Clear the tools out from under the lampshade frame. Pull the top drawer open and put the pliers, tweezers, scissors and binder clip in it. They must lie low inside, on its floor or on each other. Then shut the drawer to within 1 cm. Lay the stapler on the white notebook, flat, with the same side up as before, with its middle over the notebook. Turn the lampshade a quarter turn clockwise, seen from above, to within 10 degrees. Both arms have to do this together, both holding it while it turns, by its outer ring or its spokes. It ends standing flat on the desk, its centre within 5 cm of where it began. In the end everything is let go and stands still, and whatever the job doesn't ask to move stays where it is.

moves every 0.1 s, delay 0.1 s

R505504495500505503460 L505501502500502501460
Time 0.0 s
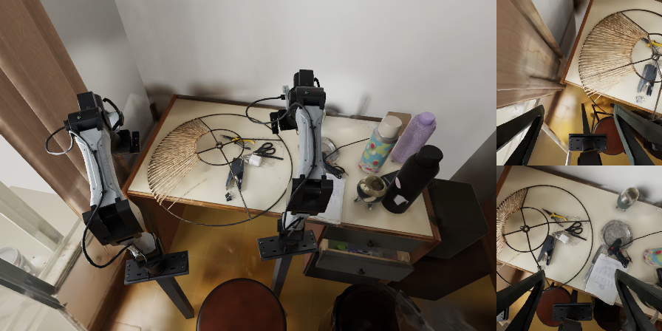C551 R534663422489582556598501517098 L398669404488587547598504519098

R509509490499509505460 L510503505501504502460
R514513484500515509478 L518505509501507504463
R516511480502519512500 L523504511502508506481
R517510478503522514500 L526503511504509507491
R516511479503522515500 L527502511504508508500
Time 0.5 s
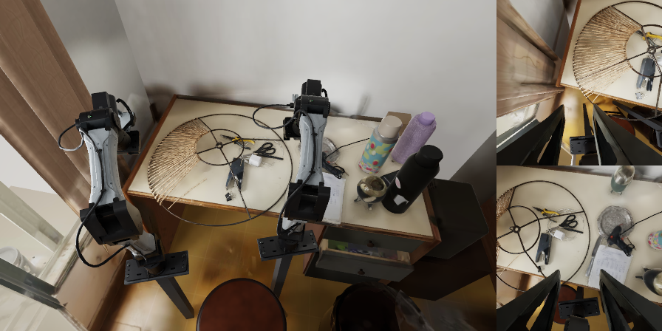C551 R540669417493584554600508501055 L406672408490587548599507508040

R515513480503522515500 L527502510504508508500
R514514480502522515500 L526503511504508508500
R514514481503521515500 L525503511504508508500
R514513482503521515500 L525503511504508508500
R514513482504521515500 L526503512505508508500
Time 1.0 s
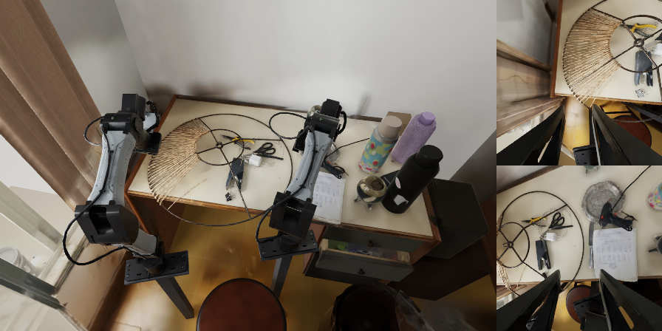C551 R549677407497584554592524468055 L419675413491585552598517491040

R514513483504521515500 L526504513504508509500
R514514483504520515500 L526505513504508509500
R514514484504520515500 L525507515503508509500
R513514483504519514500 L525509515502508509500
R513514483504519514500 L526509516502508509500
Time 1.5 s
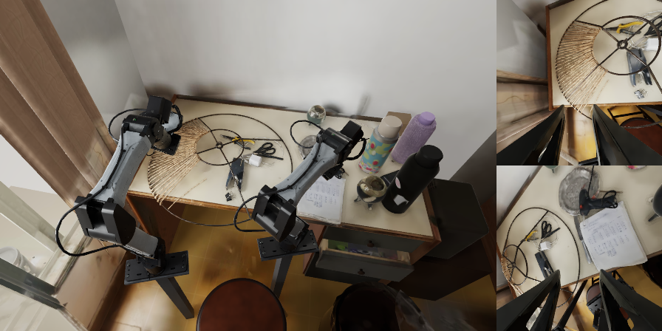C551 R558685398500584555571539441055 L433677419491581558593527476040

R513514483504519514500 L526508516503509510500
R513515483504518513500 L526508516503509510500
R514516484504518513500 L526509515503510511500
R515517485504517513500 L527509515503510511500
R516517485504517513500 L527509515503510511500
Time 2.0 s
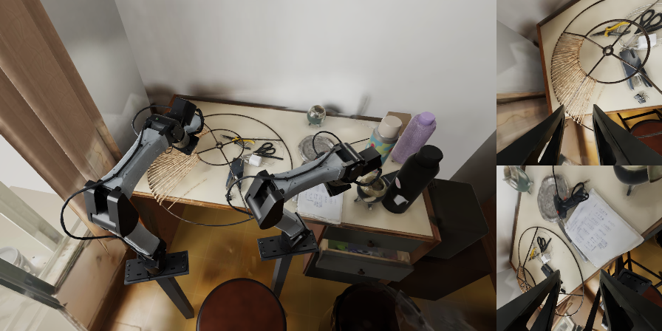C551 R566693389503584555540549422055 L446681425492578561586537464040

R516517485503517513500 L527508515503510511500
R516517484503517513500 L527507516503510511500
R517518484503518513500 L528505517504510511500
R519518484503519512500 L530502518505511510500
R520518485503520512500 L531498519506511510500
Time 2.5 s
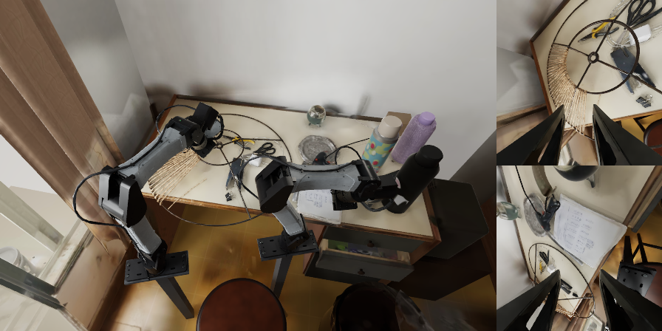C551 R574701380502584554507553416055 L459689429491577563573548452040

R521518485503521512500 L531495520506511509500
R521518484503522512500 L532494521507511509500
R521518484503522513500 L533495521507511509500
R520518484503522513500 L533496520506511509500
R521519485503523513500 L533497520506511509500
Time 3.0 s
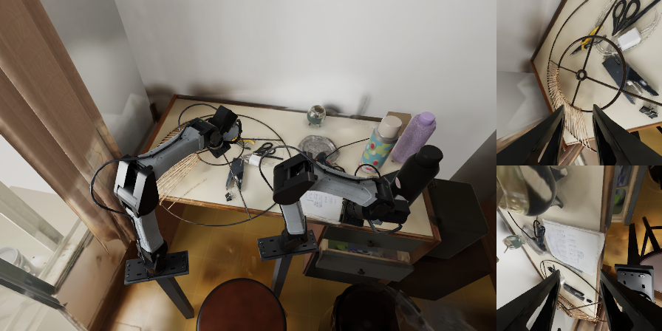C551 R583709372503585553474552419055 L473693435492574566559557443040

R521519485502523513500 L533497520507511509500
R521519485502523514500 L534497519507511509500
R522519485502524514500 L533498519506511509500
R524517484502524513500 L532498519506511509500
R527516484501524513500 L532499519506511509500
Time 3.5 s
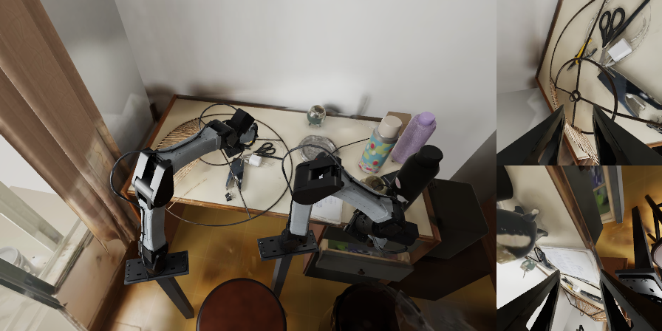C551 R590719364502585553442544431055 L486698441494571570542565437040

R529515484501524512500 L532500519506512509500
R531515484501525512500 L532501519506512509500
R530515485501525512500 L530502518506512510500
R530515485500525512500 L530502518506511510500
R530515487501525513500 L529503517506511510500
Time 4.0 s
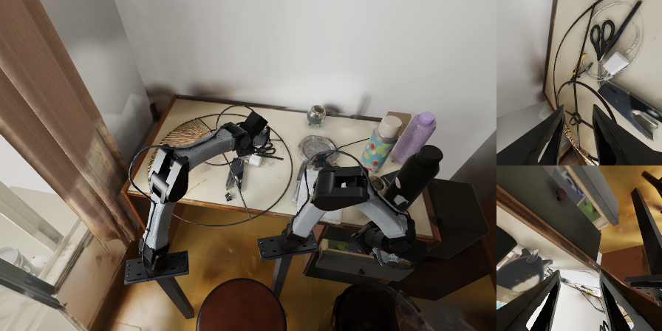C551 R599728358501585552418530452055 L497703446497569573524571434040

R530515487501526513500 L528504517506511509500
R531516489501526513500 L526506517506512510500
R530516490501526513500 L525507517506512510500
R531517492501526514500 L525510518506512510500
R531519493501526514500 L525513519505512510500
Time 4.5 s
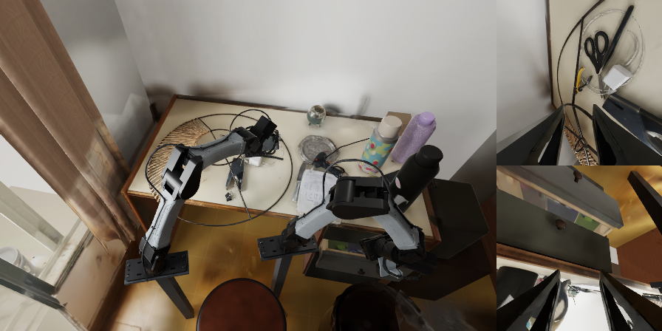C551 R609736354501586551403513479055 L507710452500565576505576435040

R531523497501526514500 L523516522505511509500
R529525500502525513500 L520517523505509508500
R522517502502520510500 L515511517504507506500
R517515507502514507500 L510505515503504504500
R515513511502510504500 L507499514504502501500
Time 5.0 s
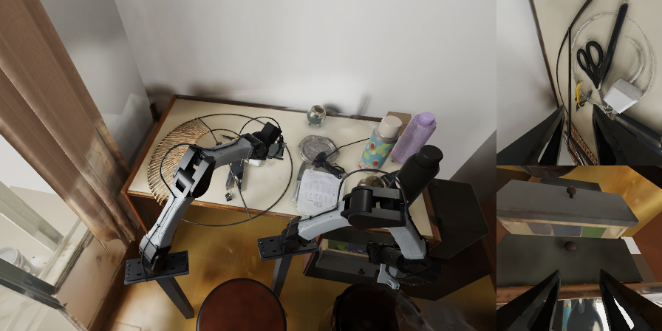C551 R617747351501587550400497507055 L513721457502564577488577437040

R514514513502507503500 L507497515504501499500
R510513512502506503500 L506499512503501499500
R509511511502505502500 L505499512
R508509510502504502500 L504498512
R505508510502503502500 L504497512503500498500
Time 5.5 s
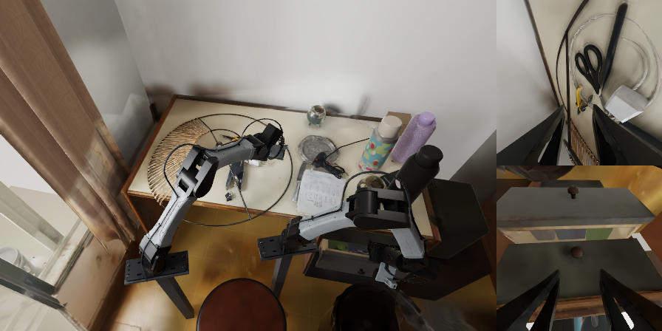C551 R621752353502587550401494515055 L515724459503563577485577438040

R505508510502503502500 L504497512503500498500
R506508509502503501500 L504497511503500498500
R505509510502503502500 L504498511
R503506509502502502500 L504496510
R502504508 L503495510
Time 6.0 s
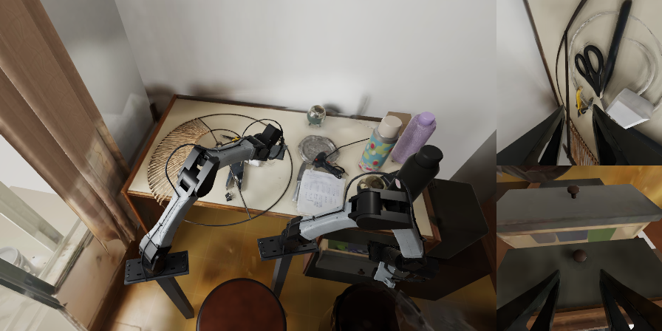C551 R622755355502587550402492518055 L515725460503563578484577439040

R503502506 L503493509502500498500
R503501506 L503492509502500498500
R503501506 L504493508502500498500
R503501506 L503495507
R503501505 L503496506
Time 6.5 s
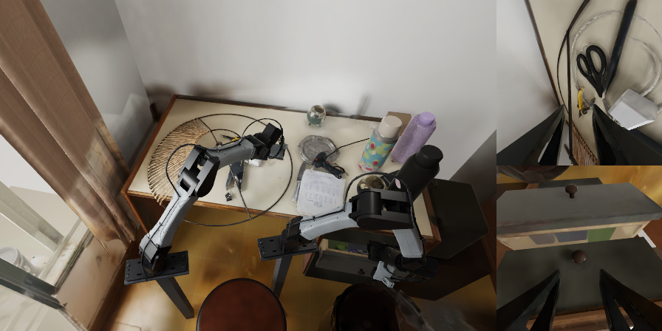C551 R622756355501587550402490519055 L515724461503562578484578439040

R503501506 L503496506
R503501505 L503497506
R503501504 L503496506
R503501503 L503496506
R503501503 L503496506
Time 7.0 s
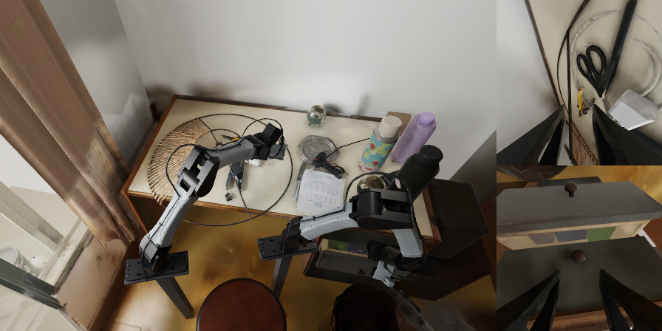C551 R622756356501586550402490519055 L515724461503562578484578439040

R502500503 L503496506
R503500503 L503496506
R503500503 L502497505
R503500502 L500498504
R502500502 L500499502
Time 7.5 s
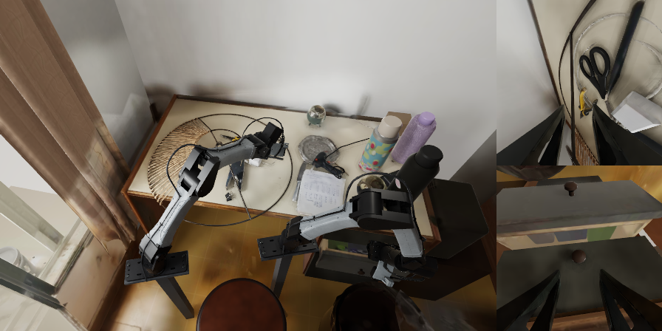C551 R622756356501586551402490519055 L516724462504561579485578440040

R502500502
R502500502
R502500502
R502500502
R502500502
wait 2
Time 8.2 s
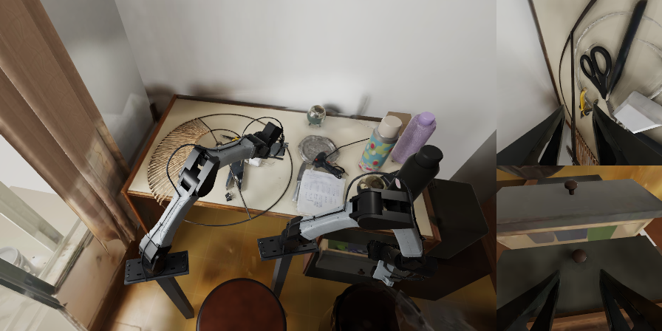C551 R622756357501586551402490519055 L516724463504561579485578440040

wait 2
R502509506 L500504509500499499494
R503516512 L499508516501499499494
R499520516 L497511518
R494519515501500502500 L497511516
R491516512501501503500 L499506513
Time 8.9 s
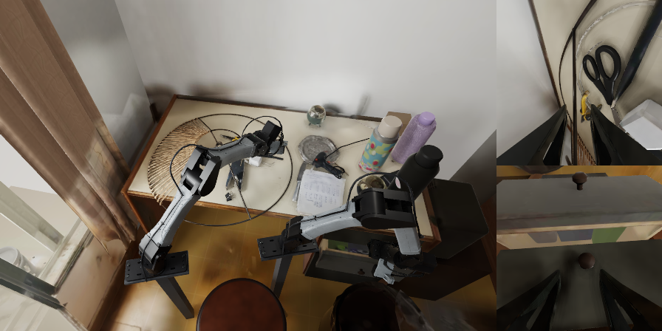C551 R625761360504586551402494518055 L516726467503561579486579440034

R491513509501501504500 L501503510
R491510507501501504500 L501502507
R492509506 L500503506
R493509506 L500504506500499500500
R492509506 L499505506
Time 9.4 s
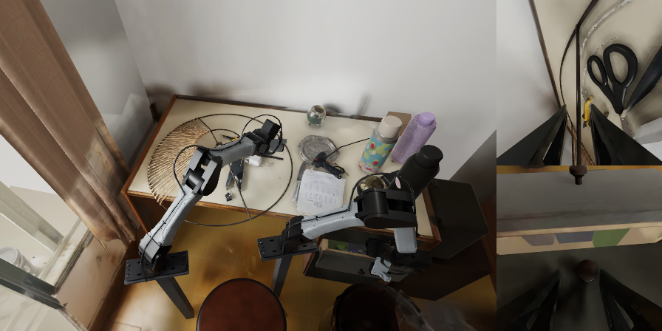C551 R625765363504586551402493518055 L516727472504560580487580441034

R491510507 L499506506
R491509506 L498505506
R491506504 L498504504
R491504502 L498502501
R492503501
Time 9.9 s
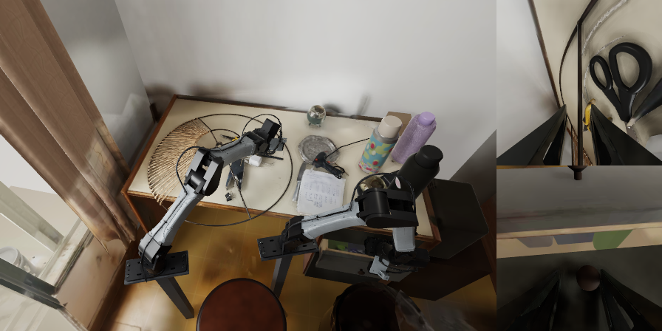C551 R625767365503586551402493519055 L516729474503560580488580441034

R492503501
R492503501
R492503501
R494502500
R496501500
R498500500
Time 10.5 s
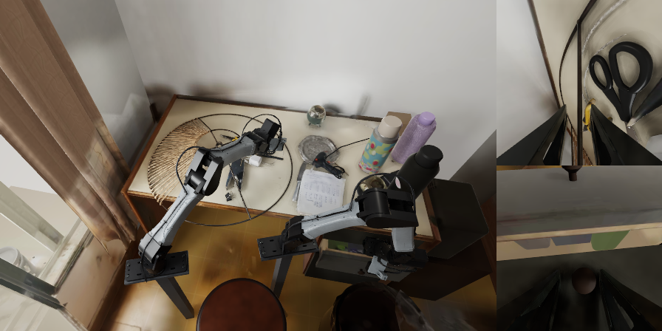C551 R624768365502586551402491519055 L516729474503560580488580441034

R498500500
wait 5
R499500500500500500460 L500500500500500500466
R500500500500500499460 L500500500500500500466
R500500500500500499466 L500500500500500500489
R503499499499500498473 L500499500500500500495
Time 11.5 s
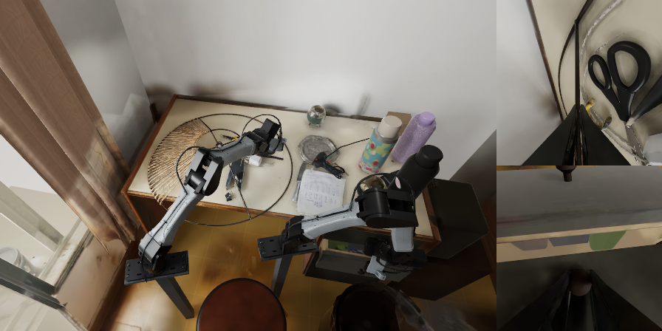C551 R623768366501586552402490519028 L516730474503560580487579440006

R503499499499500498473 L500500500500500500495
R502499499499500498473 L500499500500500500495
R503499499
R503499499
R502499499
R503499499
R503499499
R503499499
R503499499
R503499499
R501499492 L498488500501500498495
R500499484 L497477500501500495495
R499499475 L494463499502500492495
R498499468 L490449499502499489495
R498499466 L490443501503499488495
R498499464 L487433503505498486495
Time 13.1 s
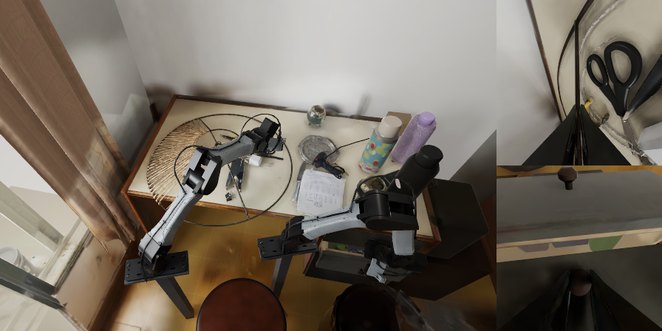C551 R622768362501586552402490519028 L515727473506562578489578439006

R498499463 L485429502506498485495
R498499464 L485431501506498485495
R498499463 L483428501507498485495
R498499462 L480426501508497485495
R498499464 L480429501507497485495
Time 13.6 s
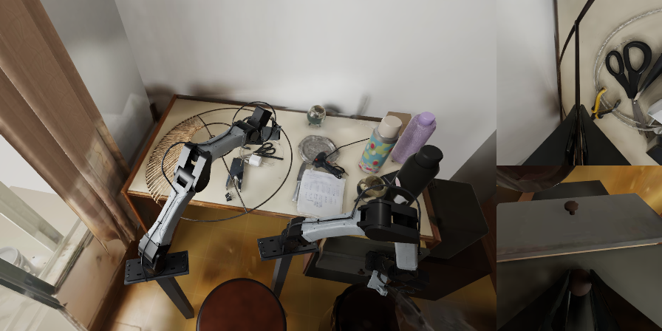C551 R620768351502585552402490519028 L512712472514561578498579439006

R498499463 L478427500508497485495
R498499462 L476427499508497485495
R498499463 L477432498507497485495
R498499461498499498490 L474431498507497485495
R498499460498499498490 L473432496507497485495
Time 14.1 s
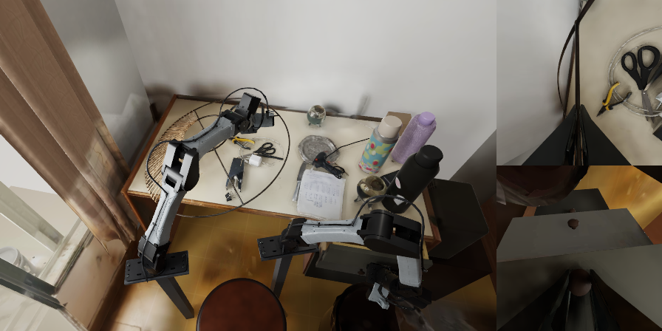C551 R618768341501585553402490519028 L506695472521556580510580441006

R498499461498499498490 L474436496507497486495
R498499460497499498490 L471435495507497485495
R498499459497499497490 L468435495507496485495
R498499460496499497490 L469437494507496486495
R498499458496499497490 L467437494507496485495
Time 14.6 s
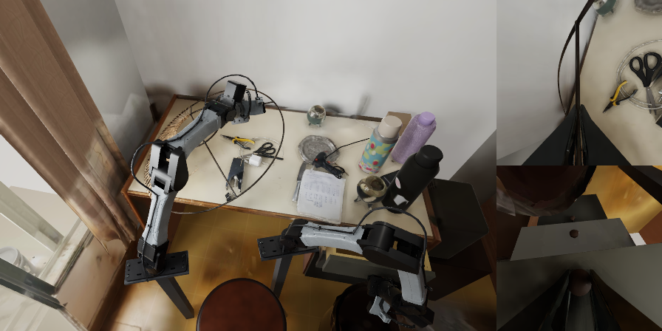C551 R616768330501584554402489519028 L498680472528552581521579442006

R497499457496499498490 L465439493507496485495
R498499457496499497490 L467442492506496486495
R498499457496499497490 L464443492506496486495
R497499456495499497490 L463443491506496485495
R498499458495499497490 L464444491507496485495
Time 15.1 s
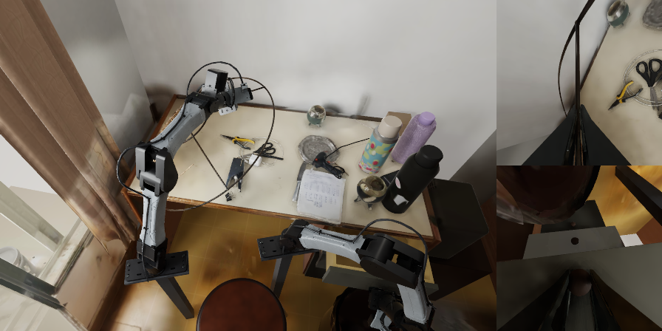C551 R615768320501584555402489518028 L488666471534546582531577444006

R498499459495499497490 L463445489506496485495
R498499460495499497490 L462448488506497485495
R498499462495499497490 L465452488505497486495
R500499470495499497490 L463454488505497486495
R501499477495499497490 L463455488504498486495
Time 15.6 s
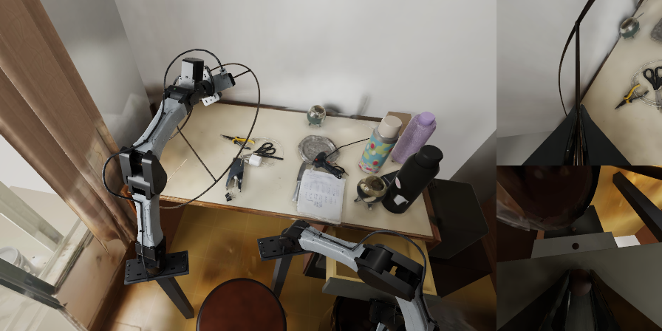C551 R613768311501583555402489518028 L474651469539537584543574448006

R501499481495499497490 L464458488504498486495
R502499481495499497490 L464460488504498486495
R502499481495499497490 L467461488504497487495
R502499481495499497490 L471463488504497488495
R502499481495499497490 L475467489504497489495
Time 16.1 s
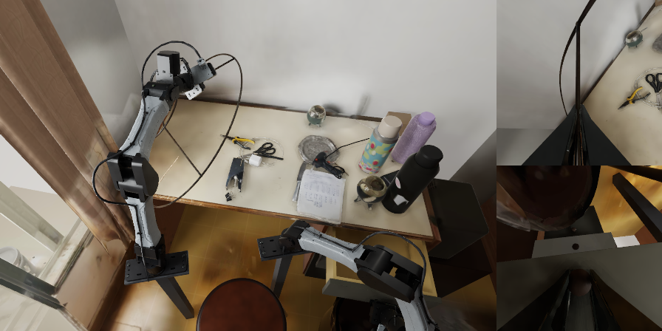C551 R613768310501583555402489518028 L462642468543531585552569449006

R502499481495499497490 L480471490503497491495
R502499483496499497490 L482474491503497491495
R502498486496499498490 L483475492503497492495
R502498489496499498490 L483476492503496492495
R502498491497499498490 L484477493503496492495
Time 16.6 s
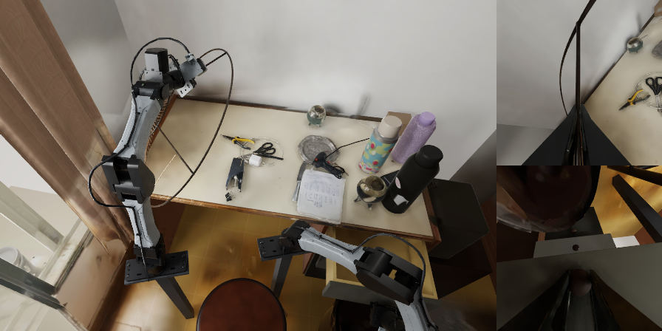C551 R612768308501584555402489518028 L457638466545527585555566449006

R502498491497499498490 L485478493502496492495
R503498491497499498490 L484478493502496492495
R503498491497499498490 L484478493502496492495
R503498492497499498490 L486480494502496493495
R503498492497499498490 L489481494502496494495
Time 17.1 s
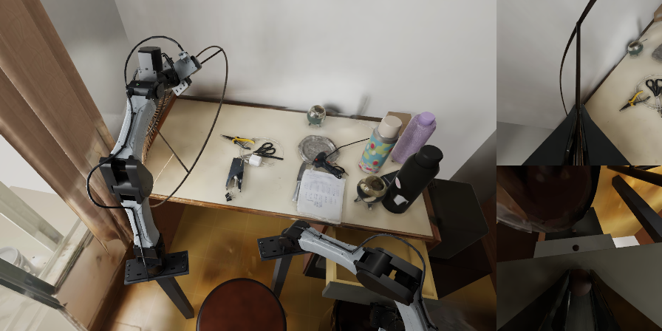C551 R612768308501584555402489518028 L453635466546525585557565450006

R503498493497499498490 L491483495502496494495
R503498493497499498490 L491483495502496495495
R503498493497499498490 L491483495502496495495
R503498493497499498490 L491483495502496495495
R503498493497499498490 L491484495502496495495
R503498493497499498490 L492484495502496495495
R502498493497499498490 L492484495502495495495
R503498494497499498490 L491484495502495495495
R503498494497499498490 L492484495502496495495
R503498495497499498490 L492484495502496495495
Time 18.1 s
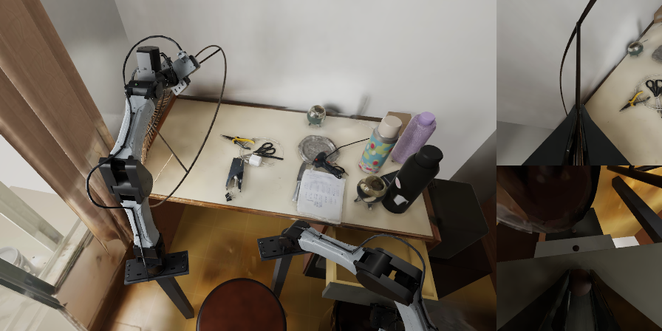C551 R612768308501584555402489519028 L453635466546525585558565450006

R503498495497499498490 L492484495502496495495
R503498496498499498490 L492484495502496495495
R503498496498499498490 L492484495502496495495
R503498495497499498490 L492484495502496495495
R503498496498499498490 L493484495502496495495
R503498496498499498490 L496487495501497496495
R503498496498499498490 L499489495501498497495
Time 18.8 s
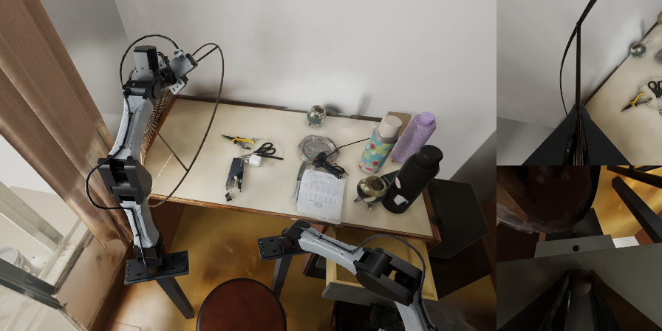C551 R612768307501584554402489519028 L450633466545524586560564452006

R503498496498499498490 L502490495
R503498496498499498490 L502491495
R503498496 L502490495
R503498497 L502491495
R503498497 L502491495
R503498498 L502491495
R503498498 L502491495
R503498498498499498540 L502491495
R503498498498499498540 L503491495
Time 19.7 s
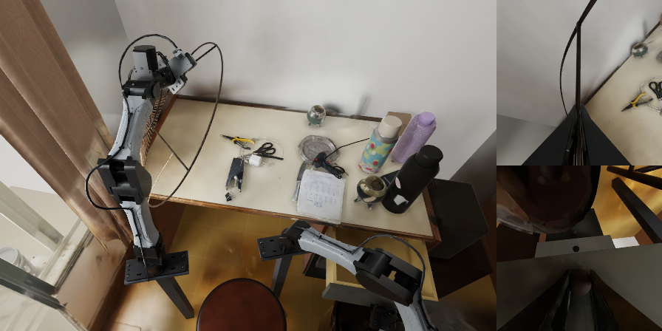C551 R612768306502585553402490518032 L450633466543523587561563452006

R501496501500500500540 L504493495
R495495513504501504529 L503494496
R496495516505501504522 L503495497
R496495517505501504508 L503496498
R497494517506502504500 L503496498
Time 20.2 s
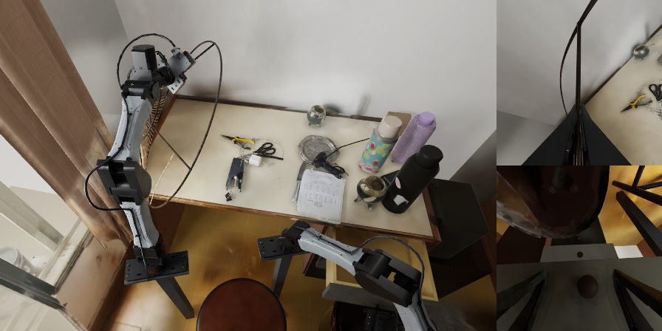C551 R614769302505588548402496517093 L449632465542523588564561453006

R497494517506502504500 L503496498
R497494517506502504500 L503496498
R496495518506502504500 L503496498
R496495518506502504500 L504496498
R495479517506502504500 L503496498
R495464516506502504500 L503496498
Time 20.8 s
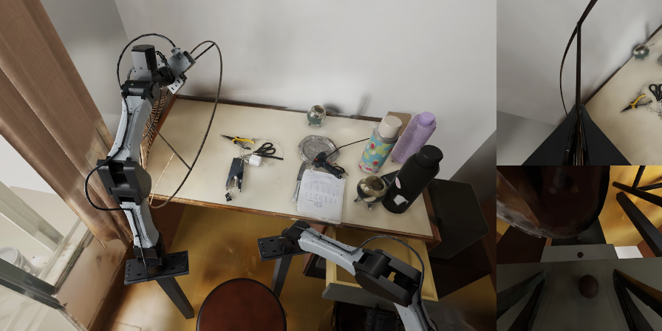C551 R614769302505588548401496517093 L449632465542523588564561453006

R493448510502496501500 L503496498
R494440503498490497500 L503496498
R492448500495483496500 L502496498
R490460500494480496500 L502496498
R486471504494478497500 L502496498
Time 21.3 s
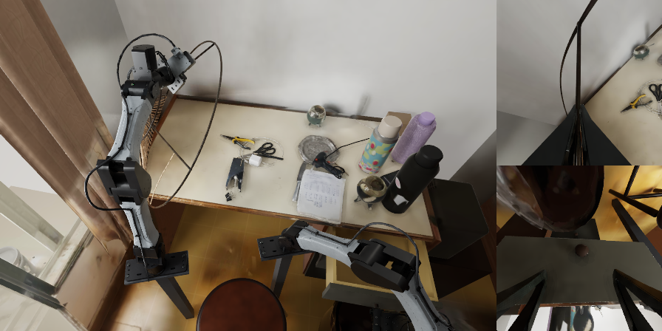C551 R613751299503590543400501505093 L449632465542523588564561453006

R484476507495476498500 L502496498
R482476513496475498500 L502496498
R480476520497475498500 L502496498
R476477530499475498500 L502496498
R476479537500474498500 L502496498
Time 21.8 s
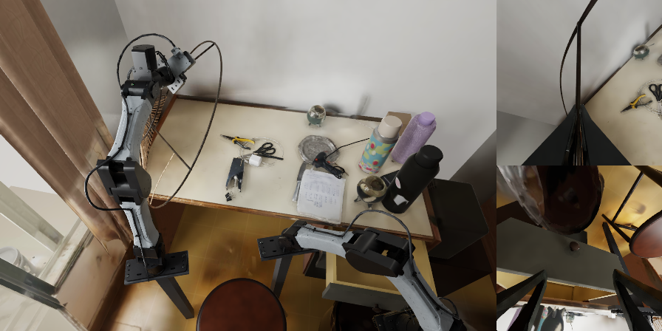C551 R609741296500595530404508475093 L449632465542523588564561453006

R476481545500473498500 L502496498
R476482549501473497500 L502496498
R475482553502473498500 L501497499
R474482554502474498500 L501496499
R480490544503481500500 L501496499
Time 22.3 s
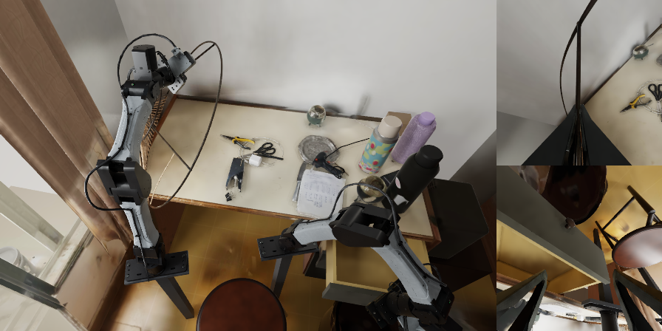C551 R601732307499597522419512443093 L449632465543523587563561453006

R479491545504482500500 L501496499
R476492549504481500500 L501496499
R476493548505484501500 L500496499
R478490548504483500500 L500496500
R475492551504483500500 L500496500
